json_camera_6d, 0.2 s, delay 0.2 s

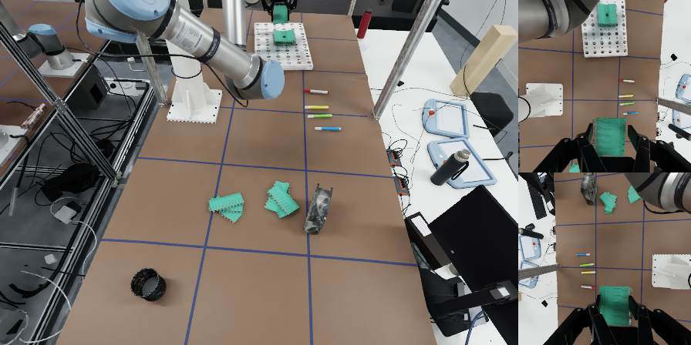R 84 -611 1047, 11 54 83, -99 0 13, 59. L 90 -687 1095, 10 62 78, 99 1 -13, 72. Camera 1004, 1 -58 -82
{"right": {"position": [0.084, -0.611, 1.047], "rotation": [-0.075, 0.841, -0.536, -0.991, -0.003, 0.133], "gripper": 0.059}, "left": {"position": [0.090, -0.687, 1.095], "rotation": [0.084, -0.782, 0.618, 0.992, 0.006, -0.127], "gripper": 0.072}}

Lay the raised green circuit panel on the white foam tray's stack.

{"right": {"position": [0.085, -0.610, 1.047], "rotation": [-0.074, 0.841, -0.536, -0.991, -0.003, 0.132], "gripper": 0.026}, "left": {"position": [0.091, -0.681, 1.096], "rotation": [0.073, -0.777, 0.625, 0.992, -0.011, -0.128], "gripper": 0.072}}
